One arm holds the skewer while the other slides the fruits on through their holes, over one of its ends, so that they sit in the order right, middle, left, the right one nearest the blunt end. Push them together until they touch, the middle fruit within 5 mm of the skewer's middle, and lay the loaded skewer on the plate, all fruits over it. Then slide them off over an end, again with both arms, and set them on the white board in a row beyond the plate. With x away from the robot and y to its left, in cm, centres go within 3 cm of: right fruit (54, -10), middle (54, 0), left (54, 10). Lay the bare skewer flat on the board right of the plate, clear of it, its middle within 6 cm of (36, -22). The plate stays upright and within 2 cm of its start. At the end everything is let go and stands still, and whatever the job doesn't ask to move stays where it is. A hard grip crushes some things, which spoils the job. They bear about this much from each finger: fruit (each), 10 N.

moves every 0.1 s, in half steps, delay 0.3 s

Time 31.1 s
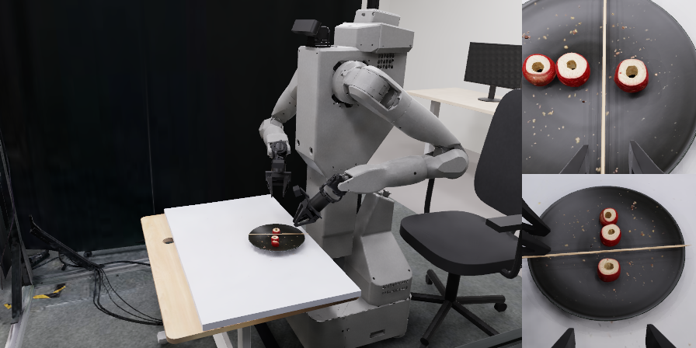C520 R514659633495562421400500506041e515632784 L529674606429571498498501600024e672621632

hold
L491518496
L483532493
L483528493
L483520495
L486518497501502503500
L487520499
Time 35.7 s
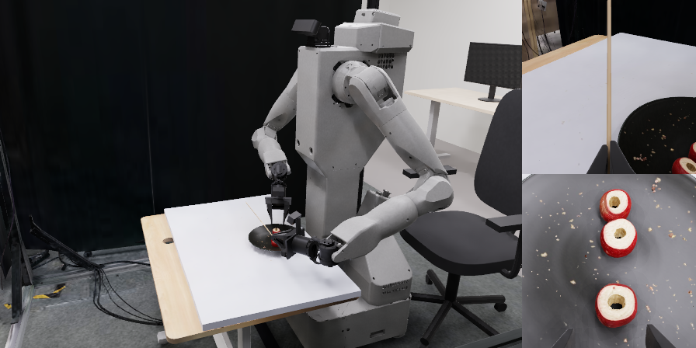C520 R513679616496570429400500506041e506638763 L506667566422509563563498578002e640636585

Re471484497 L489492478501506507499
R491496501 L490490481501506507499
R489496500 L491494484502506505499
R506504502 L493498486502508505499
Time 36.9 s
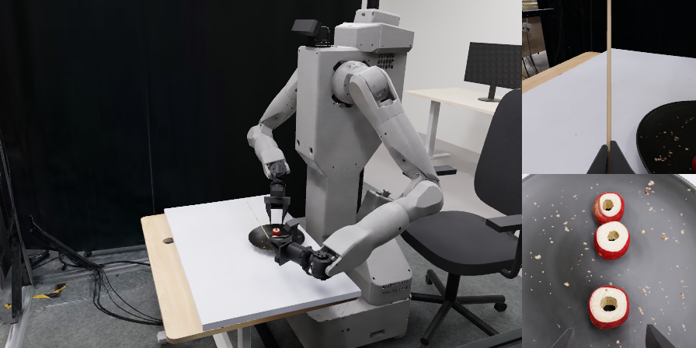C520 R512679616495570428400499506041e500635762 L504666561429500570570500571002e631638580

hold
hold
hold
hold
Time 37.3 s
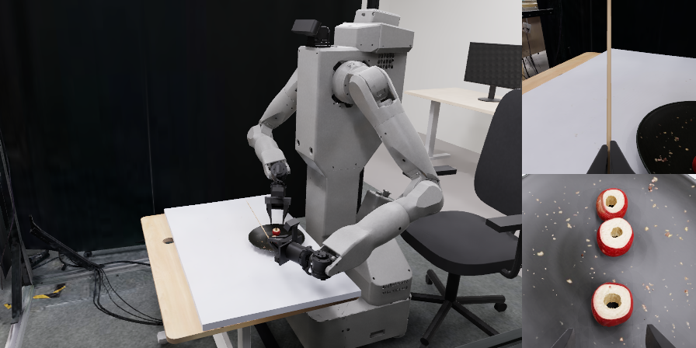C520 R513680616496570429400499506041e500635762 L504666561429500570570500571002e631638580

hold
R499508491
R500516485
R499518482503500499500
R500510483
R502506486e484496481
R501510487e481494484
R494508487
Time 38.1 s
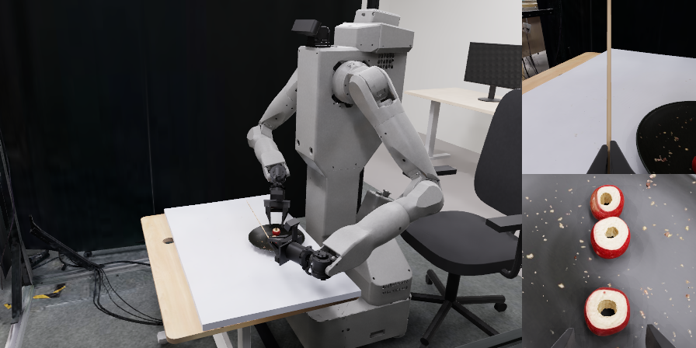C520 R512682614495570429400499506041e500636760 L504666561429500570570500571002e631638580

R491504485
R498504488499500502495
R501504492500500500495
R500502494500500500490
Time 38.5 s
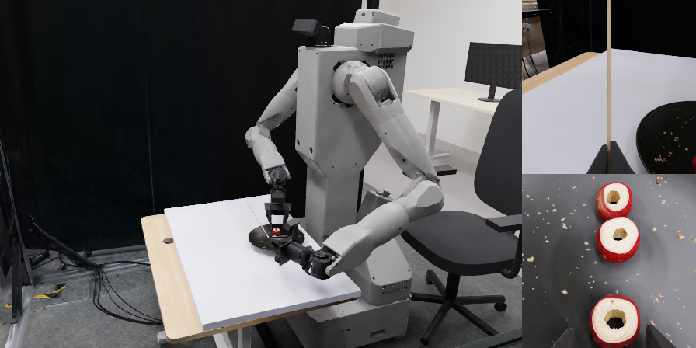C520 R513685612496571430400500505041e498635757 L504666561429500570570500571002e631638580

R501500496500500500493e491496494
Re491494496
hold
hold
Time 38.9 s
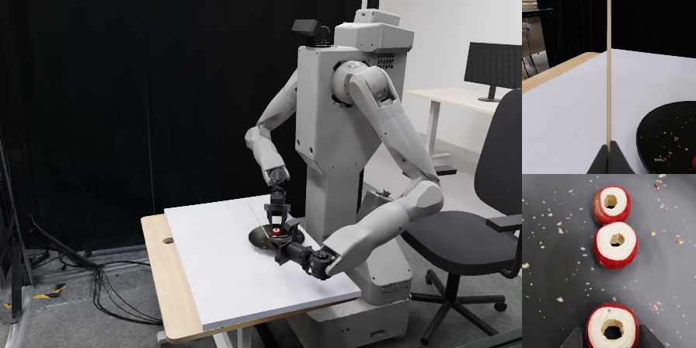C520 R512685612496571430400500506029e498636756 L504666561429500570570500571002e631638580

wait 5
R496466499498500499500
R494430498496500499500
R480414485485504490500
R464420477474508483500
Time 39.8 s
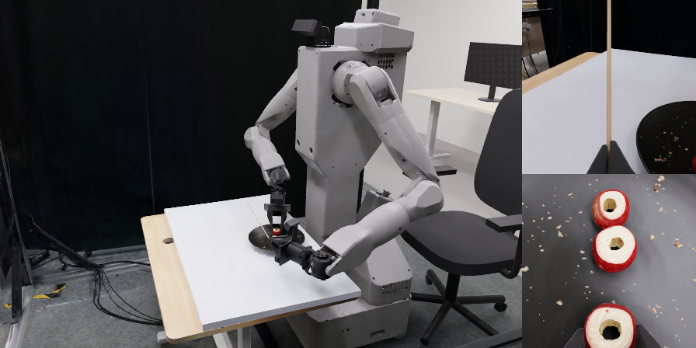C520 R513684611496571430400500506029e496635756 L504666561429500570570500571002e631638580

R456442480474510479500
R460450482474508479500e493490517
R463452479474508479500e497494512
R459454479474508479500
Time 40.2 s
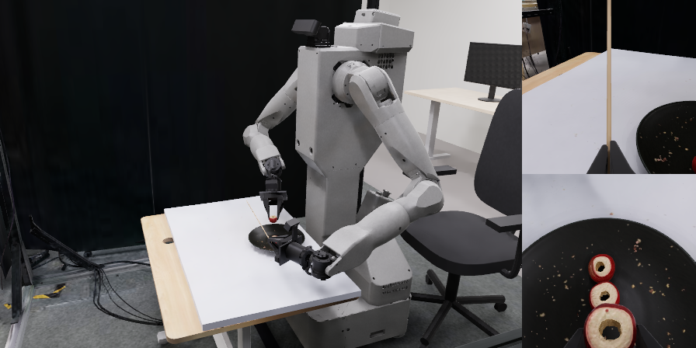C520 R507667606500560420401512509029e495633757 L504666561429500570570500571002e631638580

R457450478474508479500
R459452479474508479500
R463454479475508477500
R464454477475508477500
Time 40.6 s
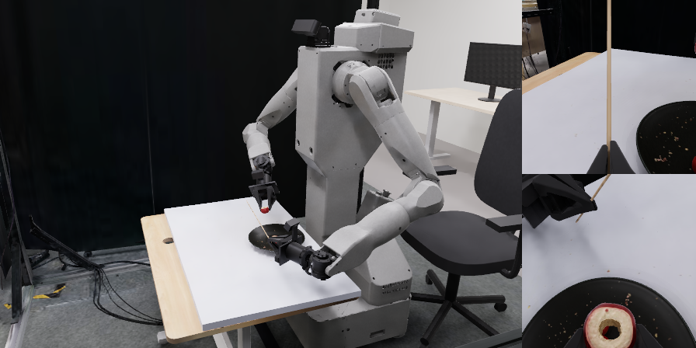C520 R499655601504542409405529510029e495633759 L504666561429500570570500571002e631638580

R465452475473508476500
R466448473472508478500
R465450475472508478500
R465450475473508476500
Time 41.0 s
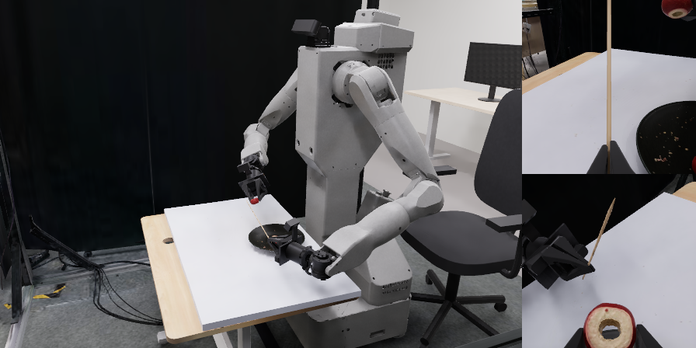C520 R491645596504523403412546508029e497634758 L504666561429500570570500571002e631638580

R481472484484504485500
R499494493
R504500500e509506499
hold
